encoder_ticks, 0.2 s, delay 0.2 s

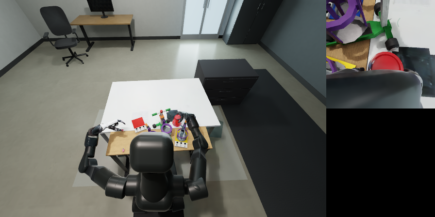R joints -64 -26 29 42 -33 12 46, 619 -165 94, -10 60 -79, 99 16 0, 73, tips -55 78 168, -59 168 178, -50 91 113, -69 94 108, -86 95 101. L joints -35 58 -7 21 -16 -12 -52, 458 324 192, -20 -68 -70, 91 -40 13, 52, tips -5 111 153, -4 183 159, 16 107 102, 27 112 103, 43 113 105. Camera -95 -35 1141, 63 1 -78, 2 -100 0
1322,1755,2374,2526,1670,2190,2571,73,-55,78,168,-59,168,178,-50,91,113,-69,94,108,-86,95,101,1655,2704,1970,2284,1865,1907,1461,52,-5,111,153,-4,183,159,16,107,102,27,112,103,43,113,105

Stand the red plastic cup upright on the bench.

1310,1761,2374,2558,1670,2173,2562,65,-55,78,168,-60,164,179,-50,91,113,-69,94,108,-86,95,101,1655,2704,1970,2284,1865,1907,1461,58,-5,111,152,-4,183,159,16,107,102,27,112,103,43,113,105
